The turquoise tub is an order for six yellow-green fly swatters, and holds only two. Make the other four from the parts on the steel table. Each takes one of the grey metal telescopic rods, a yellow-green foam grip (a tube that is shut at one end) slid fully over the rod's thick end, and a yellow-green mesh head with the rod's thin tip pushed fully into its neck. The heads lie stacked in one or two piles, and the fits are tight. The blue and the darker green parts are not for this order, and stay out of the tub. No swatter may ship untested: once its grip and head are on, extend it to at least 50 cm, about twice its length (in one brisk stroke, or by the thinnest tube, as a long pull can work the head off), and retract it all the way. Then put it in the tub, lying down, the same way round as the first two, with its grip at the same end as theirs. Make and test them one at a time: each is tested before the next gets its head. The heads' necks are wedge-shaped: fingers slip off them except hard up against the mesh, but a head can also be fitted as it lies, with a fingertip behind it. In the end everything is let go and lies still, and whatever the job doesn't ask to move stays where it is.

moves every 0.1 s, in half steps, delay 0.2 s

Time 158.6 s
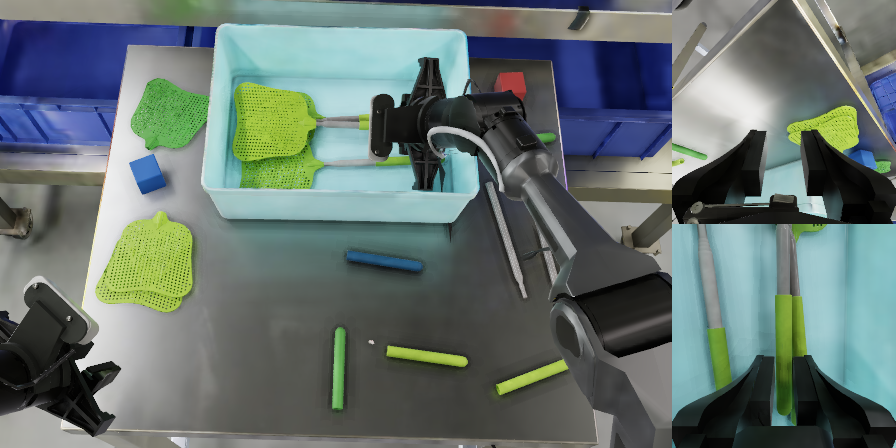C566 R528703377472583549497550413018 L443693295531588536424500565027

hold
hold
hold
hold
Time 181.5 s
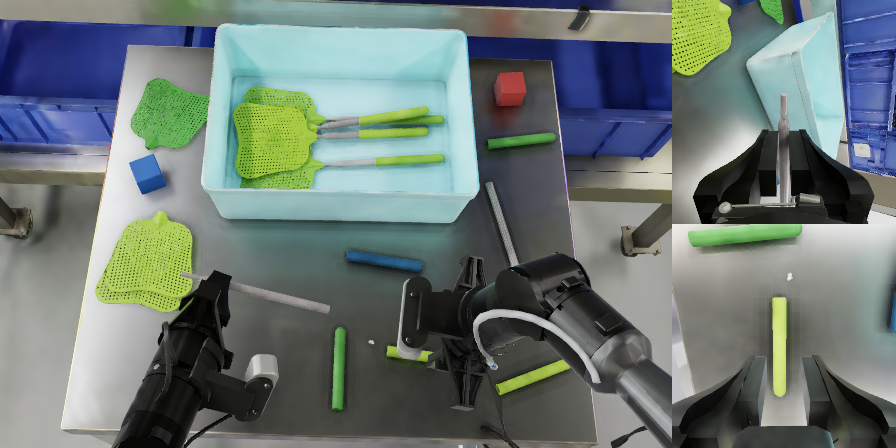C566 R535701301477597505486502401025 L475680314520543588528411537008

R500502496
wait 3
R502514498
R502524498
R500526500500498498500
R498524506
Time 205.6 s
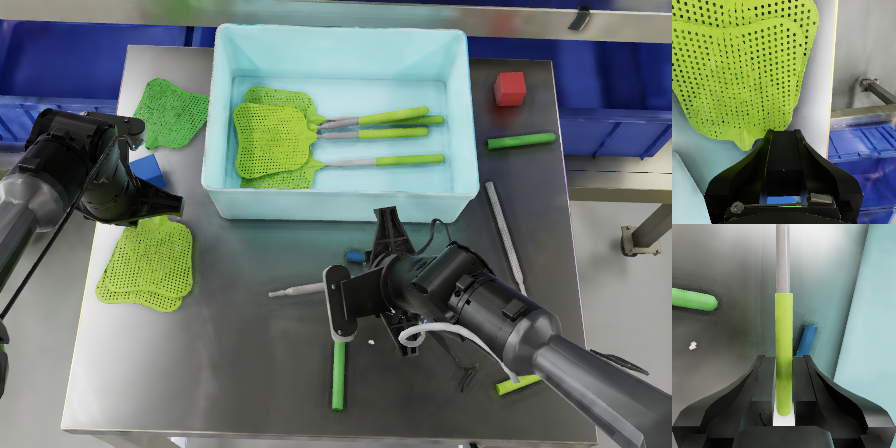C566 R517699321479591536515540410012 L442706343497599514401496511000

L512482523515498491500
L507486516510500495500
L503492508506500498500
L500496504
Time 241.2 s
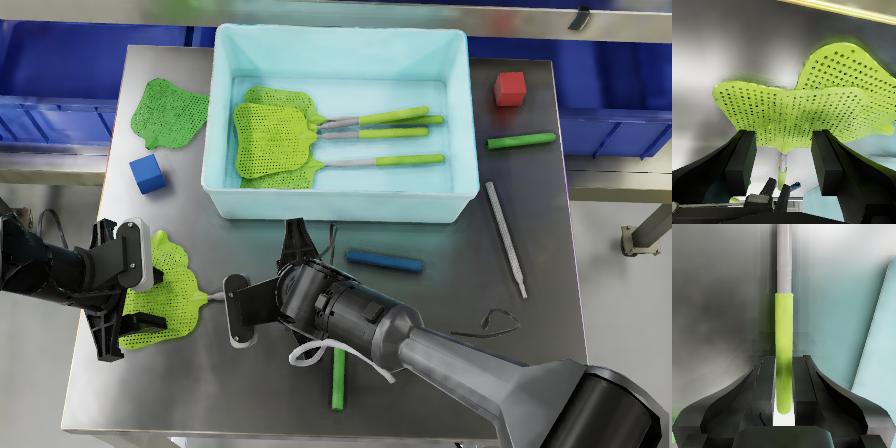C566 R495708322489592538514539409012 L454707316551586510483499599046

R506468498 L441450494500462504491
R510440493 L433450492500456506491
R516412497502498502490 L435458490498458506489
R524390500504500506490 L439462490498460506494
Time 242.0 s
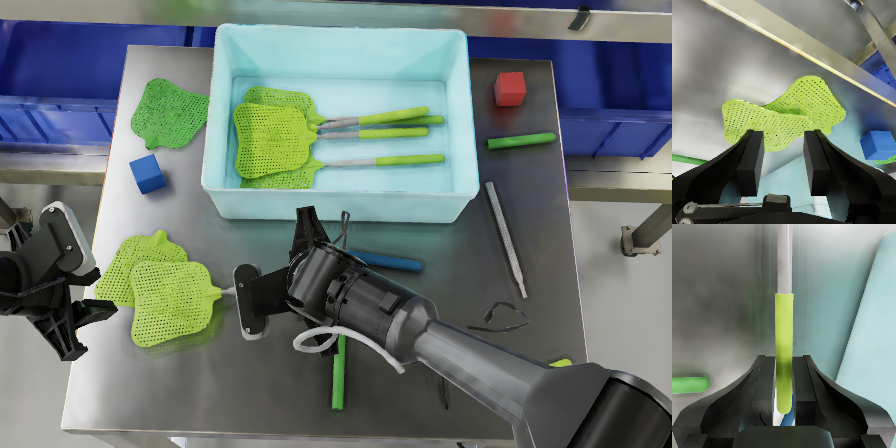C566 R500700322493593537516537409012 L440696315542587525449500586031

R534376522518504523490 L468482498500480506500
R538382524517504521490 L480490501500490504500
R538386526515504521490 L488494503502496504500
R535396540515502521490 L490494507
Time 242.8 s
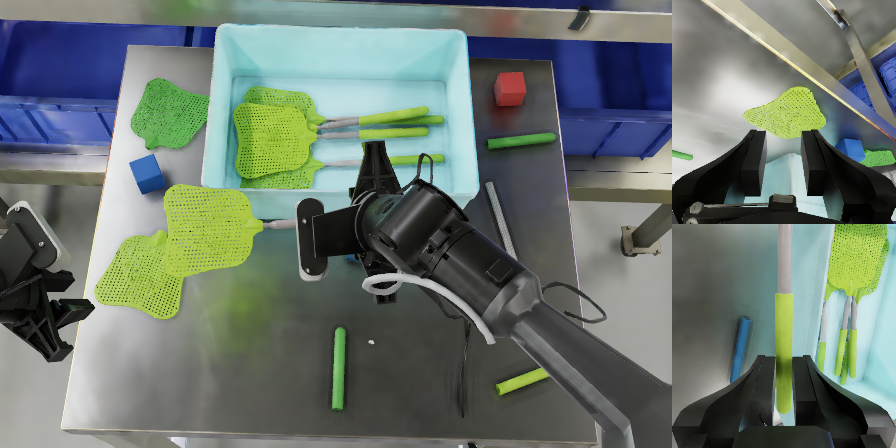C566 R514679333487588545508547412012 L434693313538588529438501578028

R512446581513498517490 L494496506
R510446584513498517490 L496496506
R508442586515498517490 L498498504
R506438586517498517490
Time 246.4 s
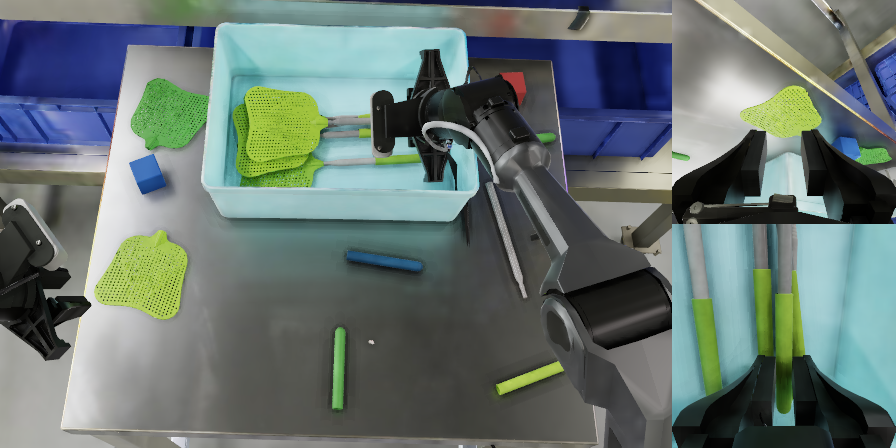C566 R532703380482585549504551414012 L434692314537588530437499578028

R486454507511500507490
R492466505508500503490
R496480504
R498492502
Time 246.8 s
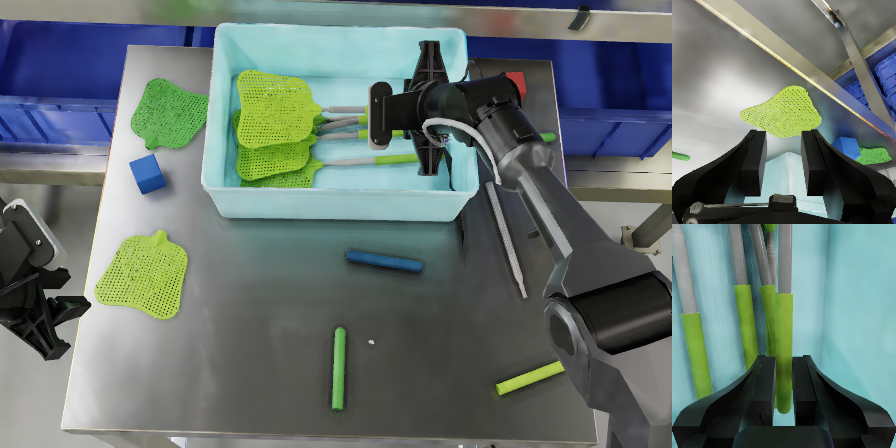C566 R529698381479582553501554416012 L434692314537588530437499578028

hold
hold
hold
hold
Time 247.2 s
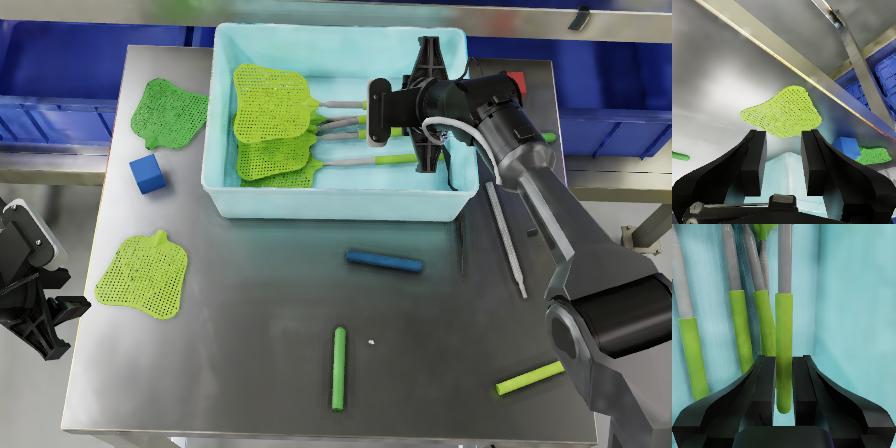C566 R529697381478581554501556417012 L434692314537588530437499578028

R502508502
R500516502
R500522502
R502522500
R502526498
R502530498
R502534498
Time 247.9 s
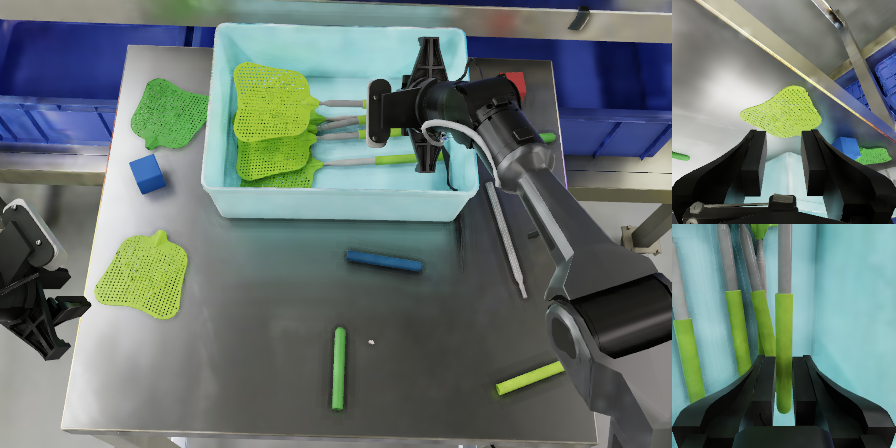C566 R529697382478580555500557418012 L434692314537588530437499578028

R502536498
R502532498
R502526498
R500522498
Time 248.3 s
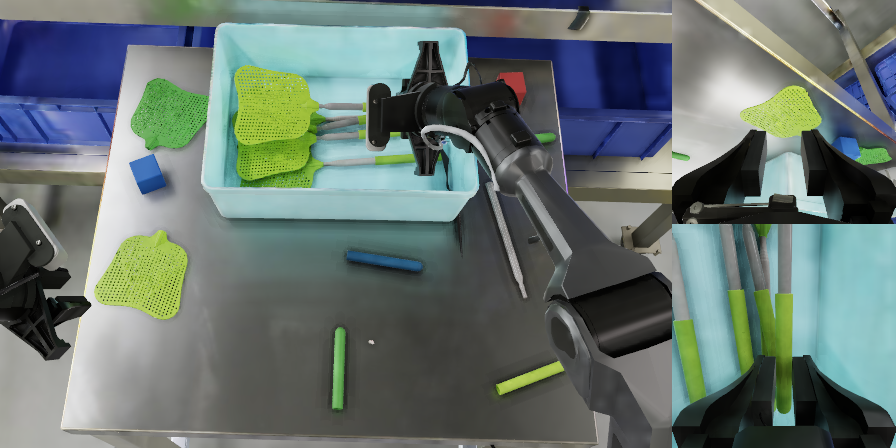C566 R529700382478580556500557418012 L434692314537588530437499578028

R502520498
R500520498
R500520498
R502516496
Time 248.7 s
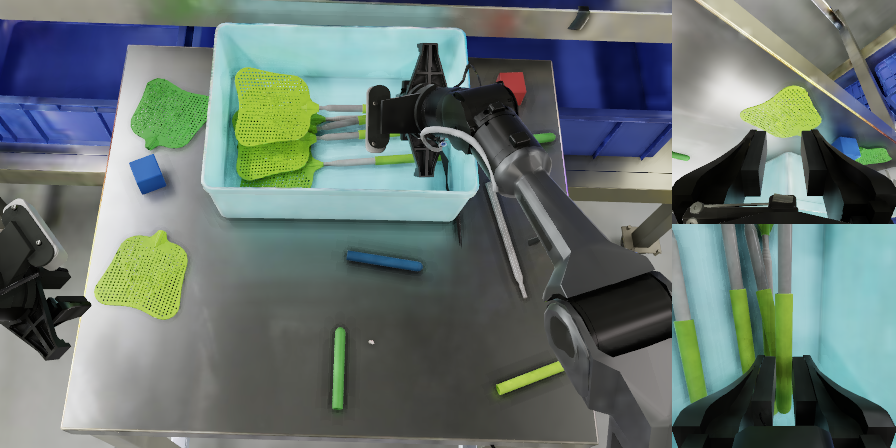C566 R529700382478580556500557418012 L434692314537588530437499578028

R502510498
R502508498
R502506498
R502506498
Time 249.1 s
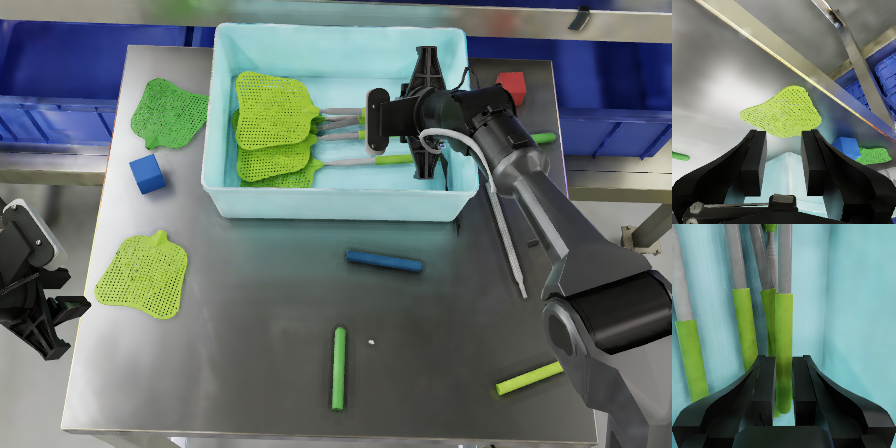C566 R529702382478581555501557418012 L434692314537588530437499578028

R500504498
hold
hold
hold
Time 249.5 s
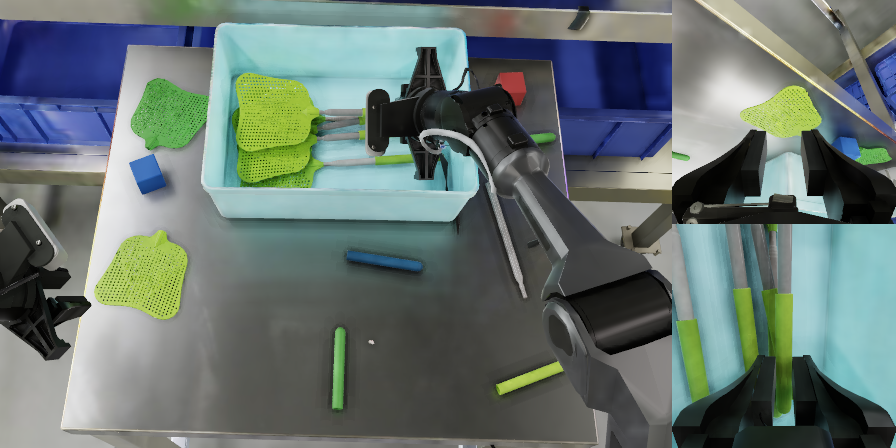C566 R529702382478581555501557418012 L434692314537588530437499578028

R500502498498500500514
R500502500498500500511
R500502500500500500508
hold
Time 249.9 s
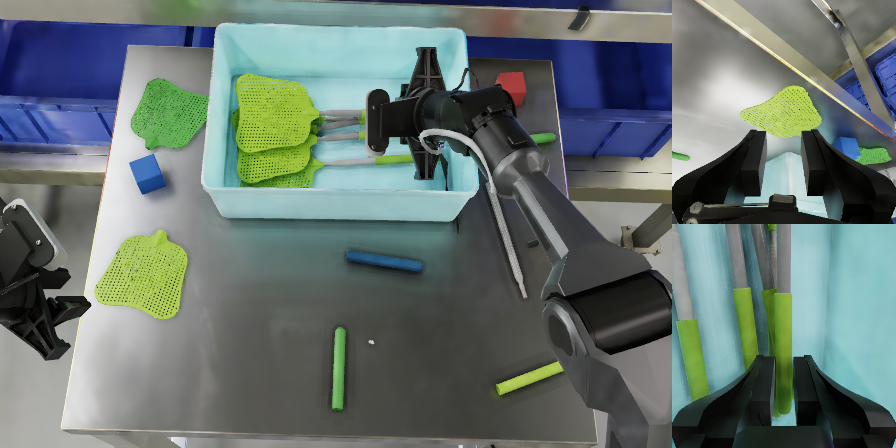C566 R529702382478581555501556417018 L434692314537588530437499578028

hold
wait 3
R502472498
R502444498
R502400496
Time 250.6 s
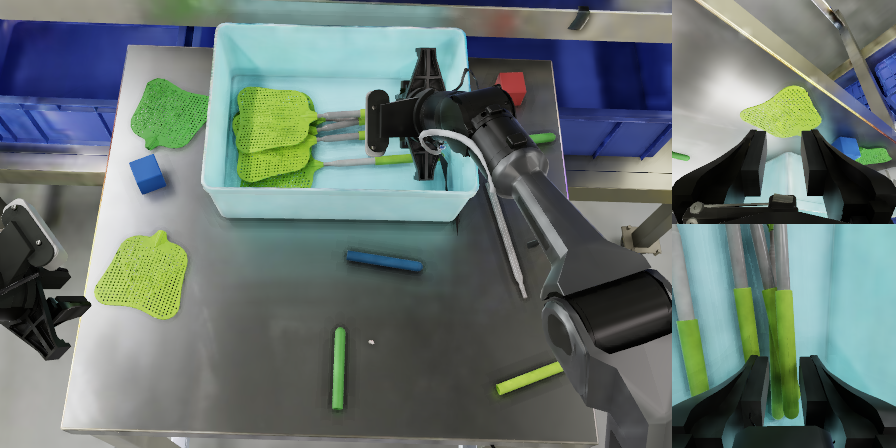C566 R529702382478581555501556417022 L434692314537588530437499578028

R502362496
R511346485
R520350473
R537398451
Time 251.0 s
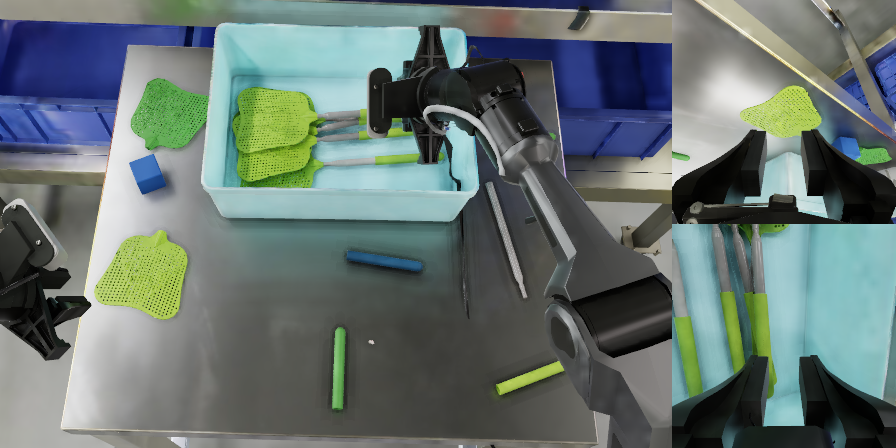C566 R528690382478581554502556417022 L434692314537588530437499578028

R552442436
R559474430
R560490432500502500500
R556492436
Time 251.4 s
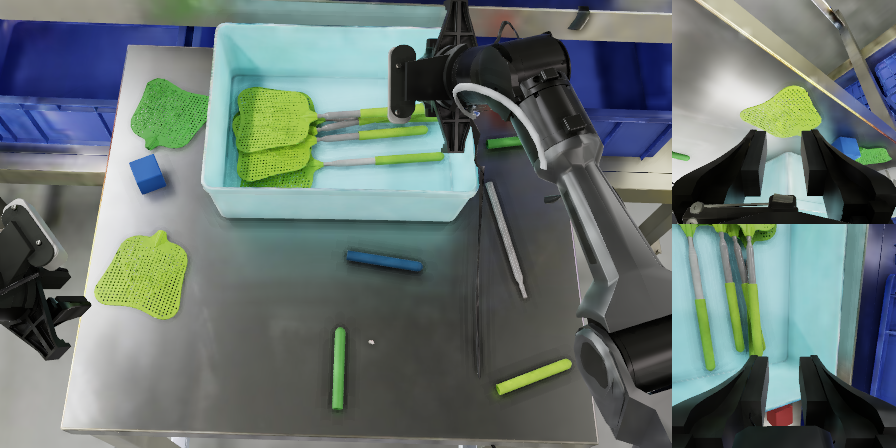C566 R534674374479582554502555417022 L434692314537588530437499578028

R554494436
R537496459
R535500460
R541504453
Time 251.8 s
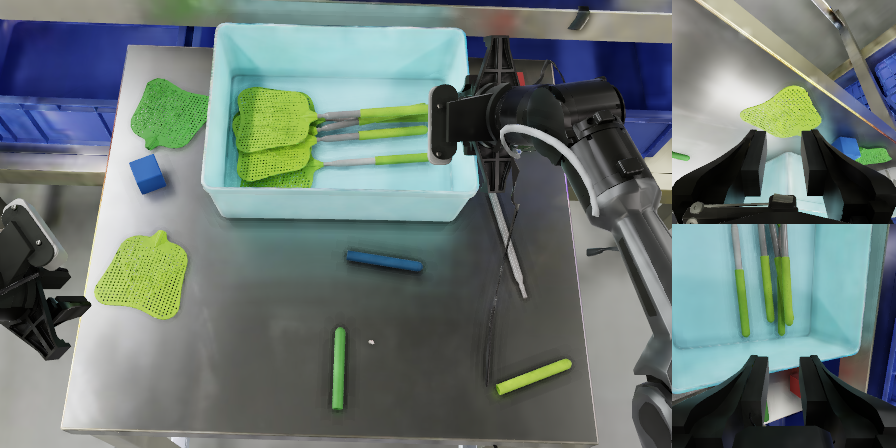C566 R544673360479582554502555417022 L434692314537588530437499578028

R550508440500502502500
R535506462
R536516464495512508500
R539528457487524513500
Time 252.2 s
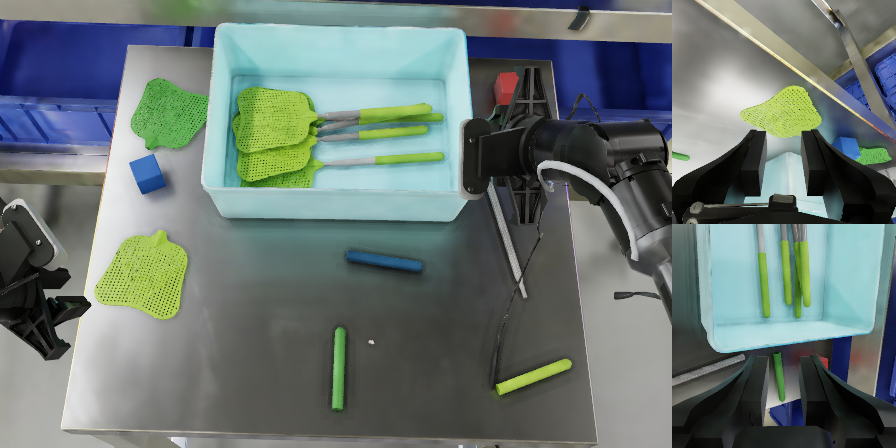C566 R551673351479581554502556417022 L434692314537588530437499578028

R534530466487522513500
R526532476485528515500
R521538483481534519500
R519544487477542522500
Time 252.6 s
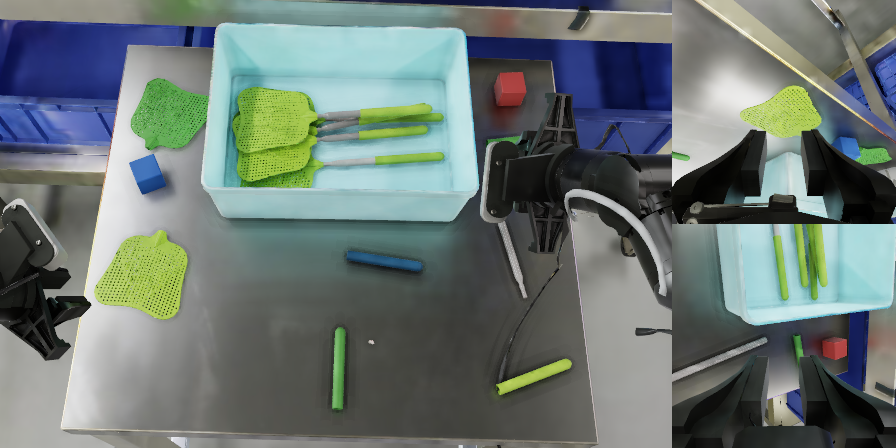C566 R555674345481582553492553415022 L434692314537588530437499578028

R517546491475544522500
R514548495475544522500
R512554495473542520500
R512562495469542520500
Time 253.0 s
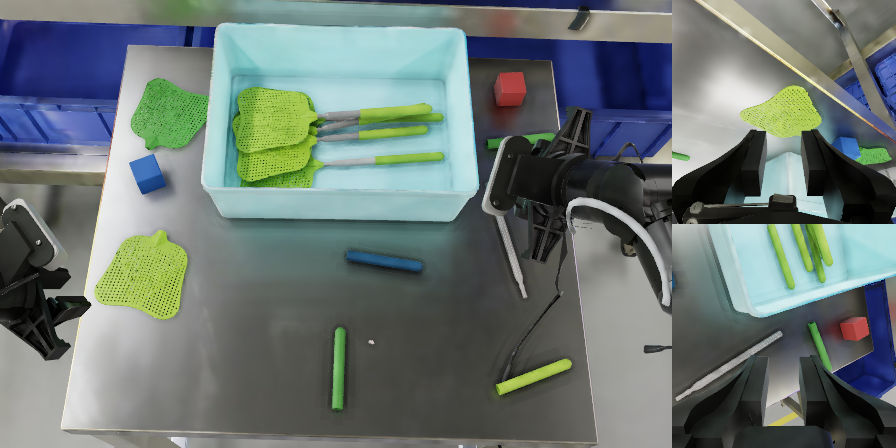C566 R558677343483584551467544417022 L434692314537588530437499578028

R510564495469542518500
R510562497469544518500
R510556499471544516500
R508554499473546514500
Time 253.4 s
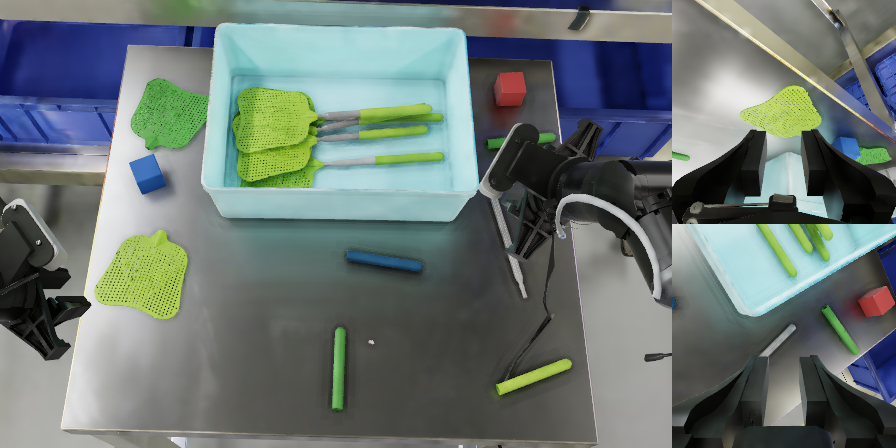C566 R559682343484587546447532421022 L434692314537588530437499578028

R508552497475546514500
R506552496475546514500
R506552496475544512500
R506552496475544512500
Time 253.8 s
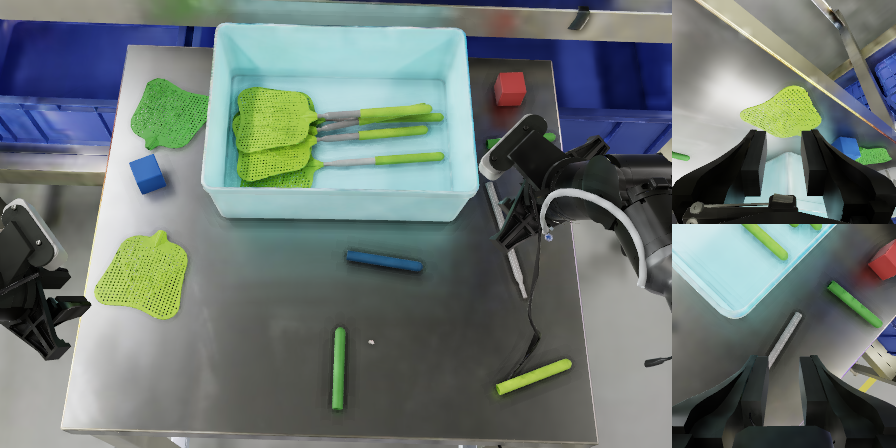C566 R560688343487590541426519435022 L434692314537588530437499578028

R506552494475544510500
R504542494478530505500
R503540492480528505504
R503538492482526503500
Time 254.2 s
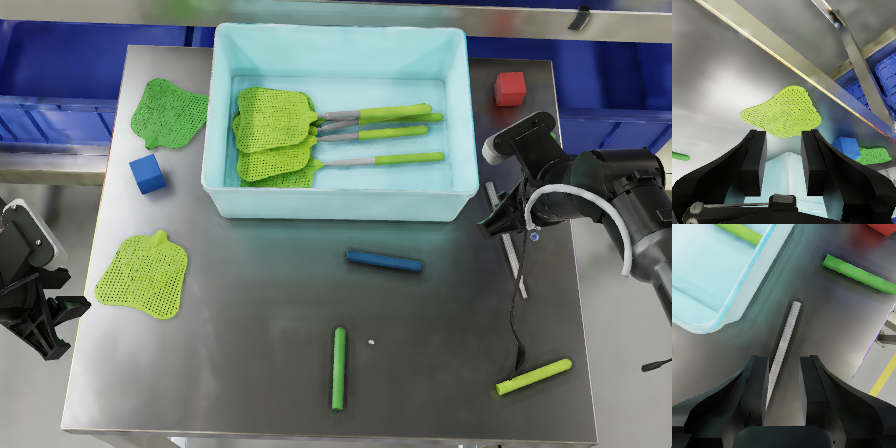C566 R561693344490593536412509454022 L434692314537588530437499578028

R505540492482528503500
R505540492482528503500
R505540490480528503500
R505538490480528503500
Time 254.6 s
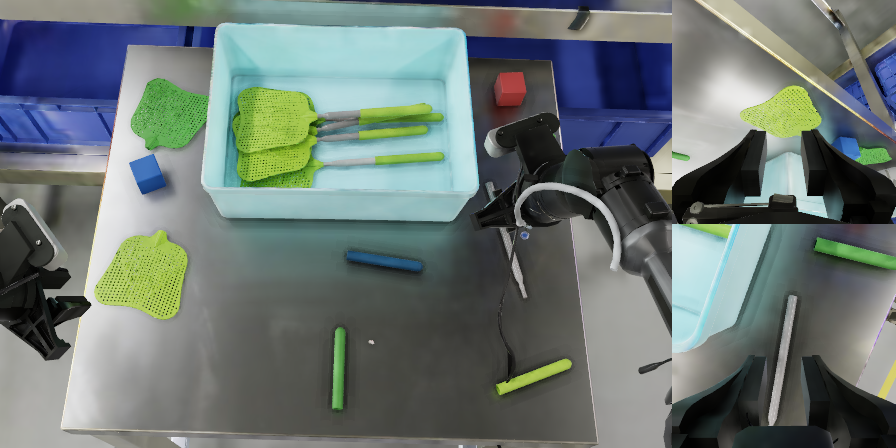C566 R561696344492594533406504467025 L434692314537588530437499578028

R505534488482520501500
R505528488486512499500
R505524490488504497500
R503522490490502497500
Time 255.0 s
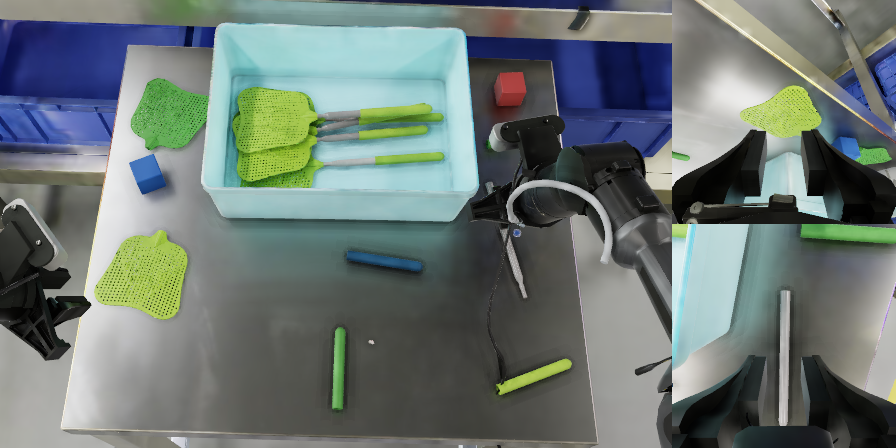C566 R561698344494595530402500480025 L434692314537588530437499578028

R503522490490500497500
R503522490490500497500
R503518490490500497500
R503510492494500498500
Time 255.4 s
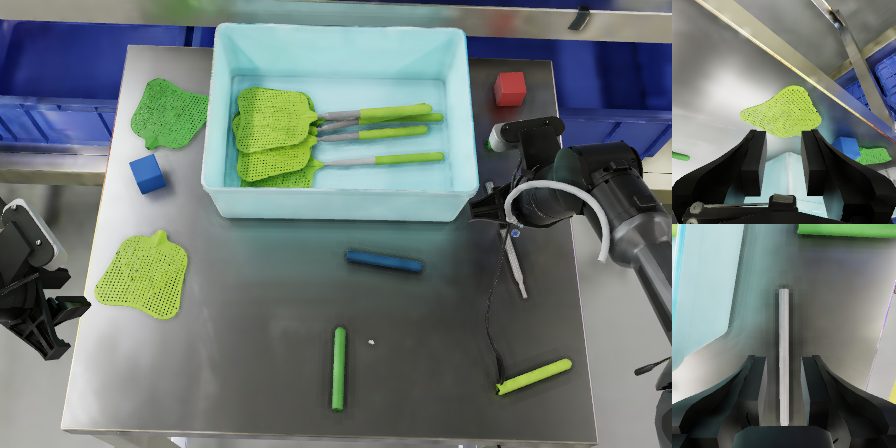C566 R562700343495596528402500482025 L434692314537588530437499578028

R502504496
hold
hold
R500514498
